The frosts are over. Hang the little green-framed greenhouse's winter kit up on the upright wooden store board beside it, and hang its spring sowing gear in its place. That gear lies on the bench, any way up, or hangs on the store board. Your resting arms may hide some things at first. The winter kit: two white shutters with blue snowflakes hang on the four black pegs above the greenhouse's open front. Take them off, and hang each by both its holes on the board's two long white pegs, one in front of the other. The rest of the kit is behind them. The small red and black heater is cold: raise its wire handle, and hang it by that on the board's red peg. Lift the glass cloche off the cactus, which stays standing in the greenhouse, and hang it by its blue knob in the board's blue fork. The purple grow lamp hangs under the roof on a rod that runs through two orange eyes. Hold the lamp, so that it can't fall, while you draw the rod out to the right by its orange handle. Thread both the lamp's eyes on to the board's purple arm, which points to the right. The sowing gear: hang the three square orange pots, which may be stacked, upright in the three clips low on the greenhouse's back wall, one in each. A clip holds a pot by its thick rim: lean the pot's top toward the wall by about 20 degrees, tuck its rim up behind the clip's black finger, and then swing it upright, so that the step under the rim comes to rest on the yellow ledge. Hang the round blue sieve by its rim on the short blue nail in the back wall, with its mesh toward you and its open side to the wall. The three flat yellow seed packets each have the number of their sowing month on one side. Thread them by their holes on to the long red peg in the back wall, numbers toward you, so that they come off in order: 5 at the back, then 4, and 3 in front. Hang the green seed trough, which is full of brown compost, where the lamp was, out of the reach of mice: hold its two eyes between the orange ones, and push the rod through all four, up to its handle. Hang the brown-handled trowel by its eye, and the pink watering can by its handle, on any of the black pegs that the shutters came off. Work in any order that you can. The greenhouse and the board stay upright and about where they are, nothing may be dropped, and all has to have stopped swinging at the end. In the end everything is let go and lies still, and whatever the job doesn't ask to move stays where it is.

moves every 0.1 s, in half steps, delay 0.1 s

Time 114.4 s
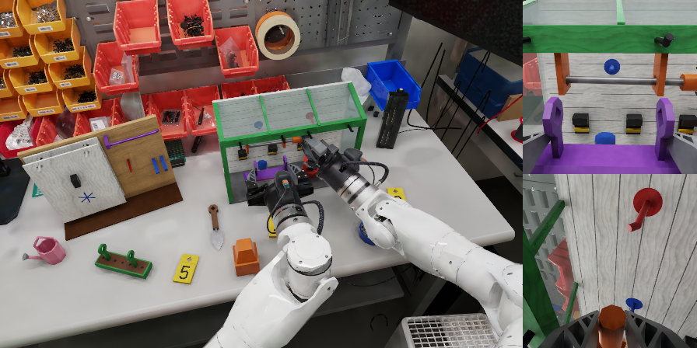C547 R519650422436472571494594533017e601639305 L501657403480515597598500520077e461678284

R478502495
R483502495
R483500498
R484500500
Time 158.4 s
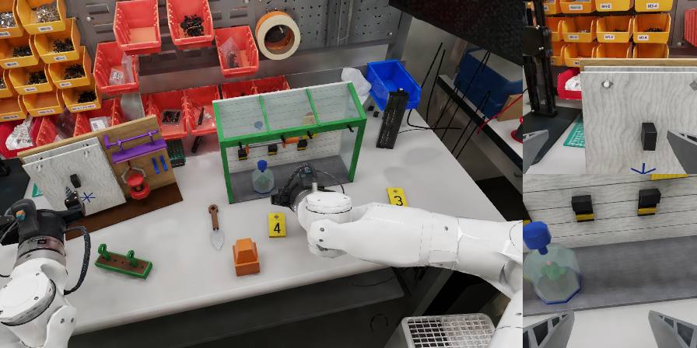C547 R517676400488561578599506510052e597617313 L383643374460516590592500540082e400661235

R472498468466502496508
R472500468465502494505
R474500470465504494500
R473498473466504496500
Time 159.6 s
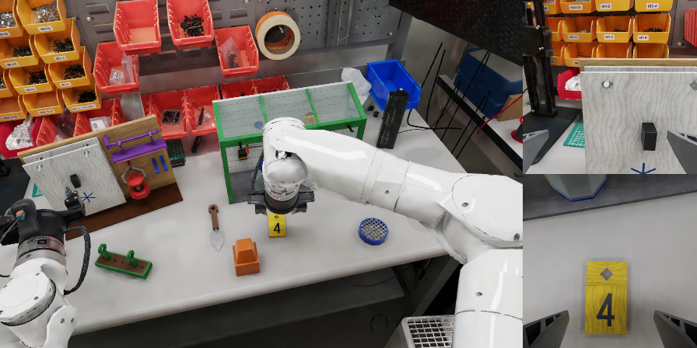C547 R507680383498596528600502502059e576606324 L383643374460516590592500540082e400661235

R493500491485502497500
R490500490483502498500
R489500493487502500500
R496500498
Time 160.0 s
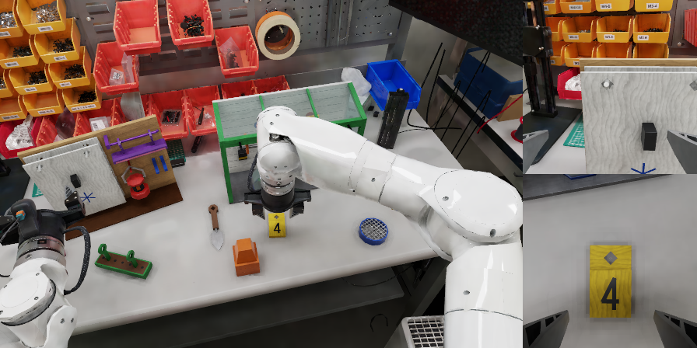C547 R505680381500598517600500501059e570606325 L383643374460516590592500540082e400661235

R498504497
R499502498
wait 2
R500522503
R501540504
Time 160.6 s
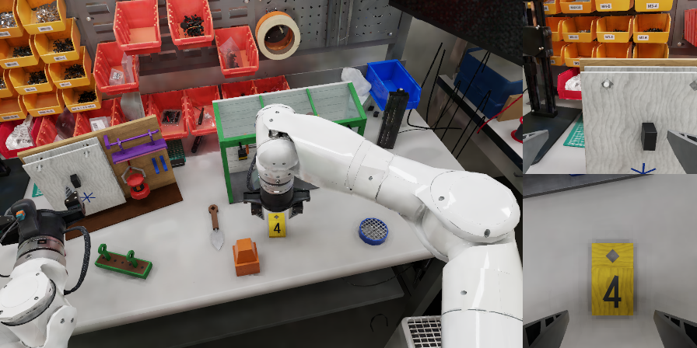C547 R505681381499599516600500500059e569607326 L383643374460516590592500540082e400661235

R502546503
R502536503
R502524503
R500520503
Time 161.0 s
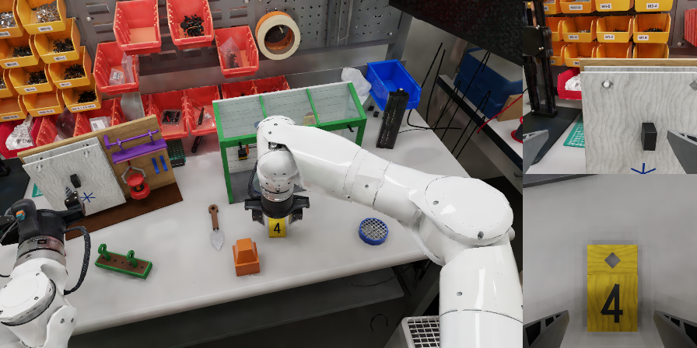C547 R505688382500599516600500501059e569611326 L383643374460516590592500540082e400661235

R500518503
R500518503
R501518504
R501518504
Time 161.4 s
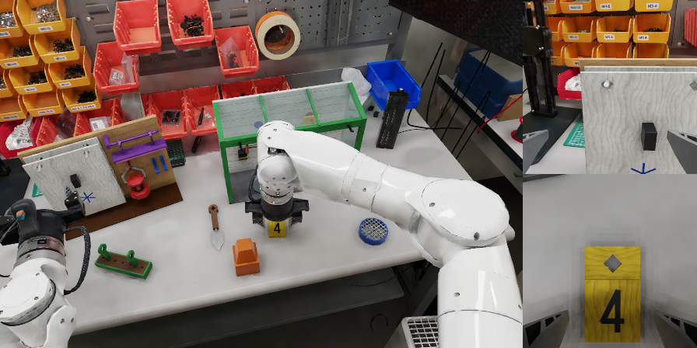C547 R505691382499599516600500500059e569612326 L383643374460516590592500540082e400661235

R501516502e496498501
R500512500e496496501
hold
hold
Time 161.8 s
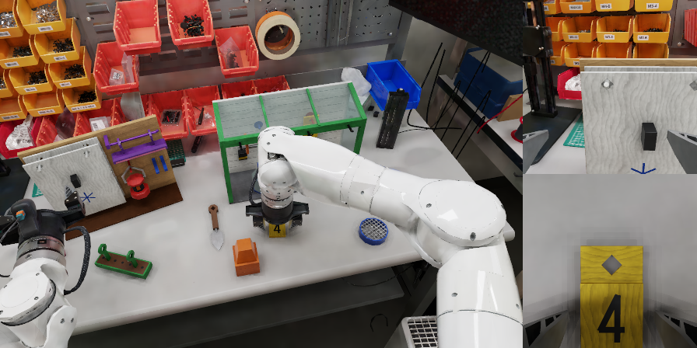C547 R505694382500599515600500500059e569612326 L383643374460516590592500540082e400661235

R500498503502500499460
R500498503502500499460
R500498503502500499460
R501498502500500500460
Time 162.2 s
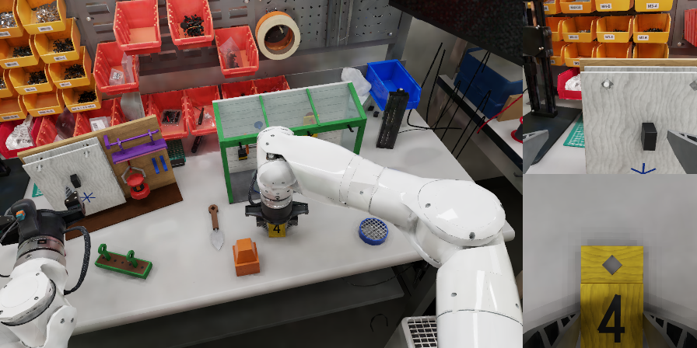C547 R505694383500599516600500500041e568612326 L383643374460516590592500540082e400661235

R501500502500500500460
R501500502500500500460
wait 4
R502476503506500501490
R506452508508498501490
R516454523522498503490
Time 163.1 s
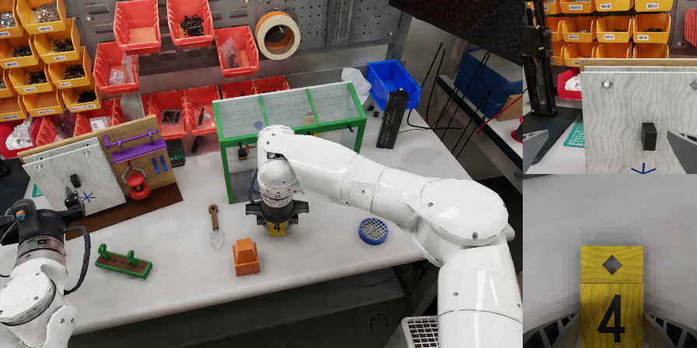C547 R506691383500598518600500501041e570611326 L383643374460516590592500540082e400661235

R523472535534498504490
R529484533537496504490
R530484532537496504490
R530480532537496504490
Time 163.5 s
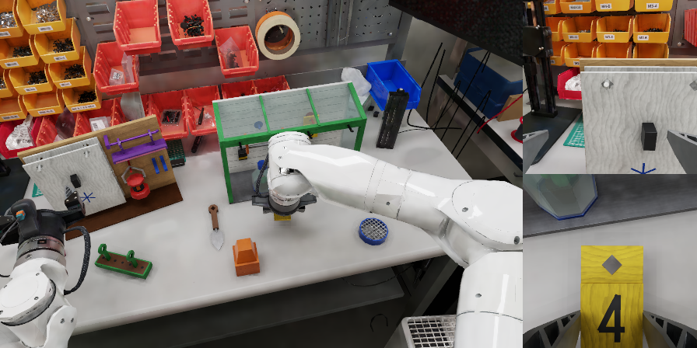C547 R509685391497591541600502503041e579609323 L383643374460516590592500540082e400661235

R530480532537496504490e555496472
R530480535537496504490e550498473
R533478535538496503490
R531478536537498504490
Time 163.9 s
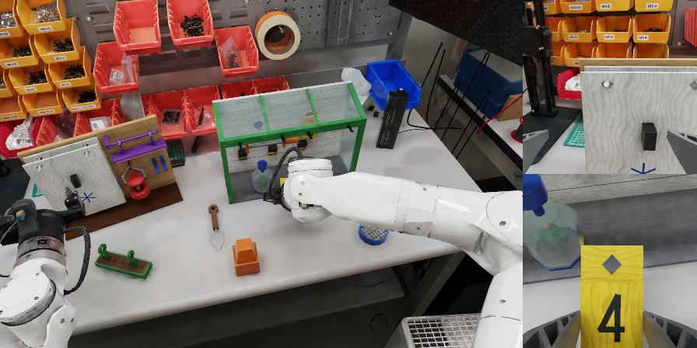C547 R515680399492576564600504507041e590610317 L383643374460516590592500540082e400661235

R530482532534498504490
R529484533535498503490
R529482533535496503490
R529486533534496504490
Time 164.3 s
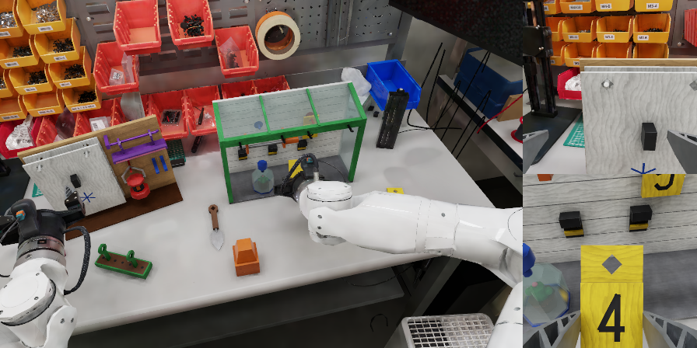C547 R520673408489555583599505510041e597612313 L383643374460516590592500540082e400661235

R532484534534498504490
R529486533535498503490
R526486533535496503490
R527488535534498501490
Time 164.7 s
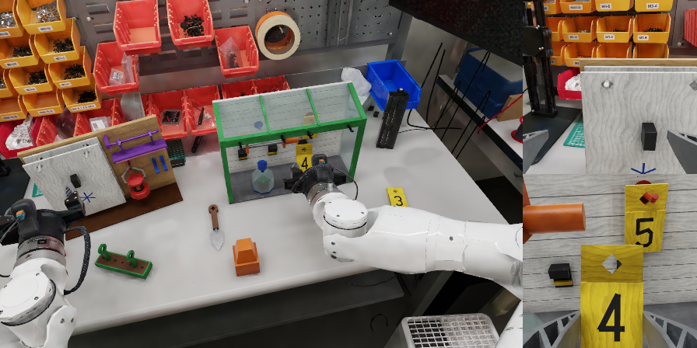C547 R525667416485530594599504514041e601616310 L383643374460516590592500540082e400661235

R530488535532498502490
R516500520518498501490
R515502516516500500490
R510490520521498501490
